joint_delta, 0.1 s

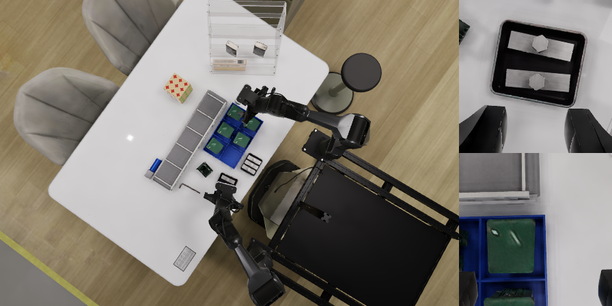R joints 12 95 -79 -7 47 18, 406 -216 172, 46 2 -89, 3 -100 -1, 70. L joints -22 92 -62 -15 55 58, 278 139 111, 14 -29 -95, -96 -29 -5, 32. Camera 326 31 1187, 3 -4 -100, -83 -56 0

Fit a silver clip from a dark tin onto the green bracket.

R500475499493514499501 L492504472471554522499
